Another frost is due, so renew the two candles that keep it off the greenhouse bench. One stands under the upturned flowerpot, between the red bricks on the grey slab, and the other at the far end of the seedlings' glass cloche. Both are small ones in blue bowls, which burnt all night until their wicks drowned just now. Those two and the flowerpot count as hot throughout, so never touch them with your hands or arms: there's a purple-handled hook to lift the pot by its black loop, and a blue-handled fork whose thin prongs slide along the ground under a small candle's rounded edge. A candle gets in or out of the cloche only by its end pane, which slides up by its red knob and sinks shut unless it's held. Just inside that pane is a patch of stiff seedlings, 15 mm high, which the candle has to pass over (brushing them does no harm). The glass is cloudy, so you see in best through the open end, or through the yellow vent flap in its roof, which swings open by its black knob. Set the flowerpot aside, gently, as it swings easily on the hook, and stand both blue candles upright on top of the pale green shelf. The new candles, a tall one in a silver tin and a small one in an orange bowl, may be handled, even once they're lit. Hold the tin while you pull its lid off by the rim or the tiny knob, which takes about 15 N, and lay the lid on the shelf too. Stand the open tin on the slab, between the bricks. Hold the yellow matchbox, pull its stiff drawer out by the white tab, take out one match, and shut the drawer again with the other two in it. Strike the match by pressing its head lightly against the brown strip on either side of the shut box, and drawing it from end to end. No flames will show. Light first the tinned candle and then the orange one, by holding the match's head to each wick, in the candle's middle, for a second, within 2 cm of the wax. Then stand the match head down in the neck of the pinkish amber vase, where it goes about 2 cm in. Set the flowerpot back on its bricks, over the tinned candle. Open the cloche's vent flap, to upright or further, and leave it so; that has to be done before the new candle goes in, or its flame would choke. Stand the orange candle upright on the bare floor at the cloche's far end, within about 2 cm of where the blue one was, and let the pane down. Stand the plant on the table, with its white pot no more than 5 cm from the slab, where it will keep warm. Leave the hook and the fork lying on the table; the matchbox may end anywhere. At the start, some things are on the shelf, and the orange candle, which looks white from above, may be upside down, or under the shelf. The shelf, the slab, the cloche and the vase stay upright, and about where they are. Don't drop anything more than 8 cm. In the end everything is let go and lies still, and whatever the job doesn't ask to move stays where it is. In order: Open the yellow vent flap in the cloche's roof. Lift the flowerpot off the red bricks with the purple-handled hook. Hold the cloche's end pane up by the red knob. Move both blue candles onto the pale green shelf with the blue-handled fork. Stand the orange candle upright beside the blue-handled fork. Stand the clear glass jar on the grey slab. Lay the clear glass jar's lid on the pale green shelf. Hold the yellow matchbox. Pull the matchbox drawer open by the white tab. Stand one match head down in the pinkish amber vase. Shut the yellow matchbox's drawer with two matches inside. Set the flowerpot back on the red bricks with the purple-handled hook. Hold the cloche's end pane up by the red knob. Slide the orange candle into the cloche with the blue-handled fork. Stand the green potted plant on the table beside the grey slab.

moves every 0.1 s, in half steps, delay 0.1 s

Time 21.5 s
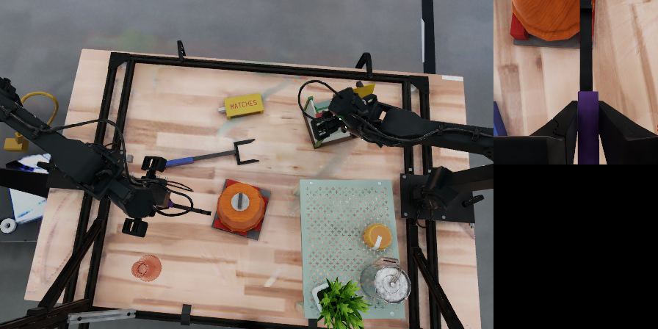C576 R556725343473577558409501458034 L453714278545589491481500402013

L526482522500488500490
L517490514500492500490
L515502506
L514508501
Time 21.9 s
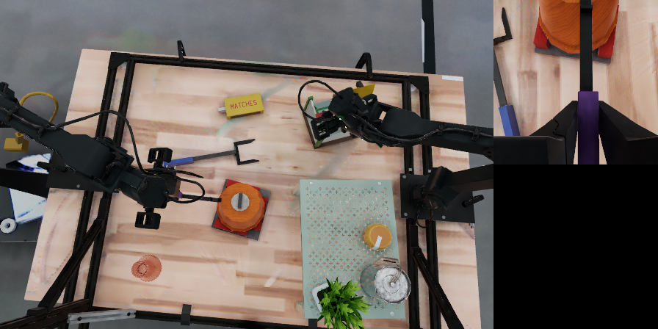C576 R556725343473577558409501458034 L457712281546589495487500401013

L514510501
L510508500500500500490
L508506501
L508506501
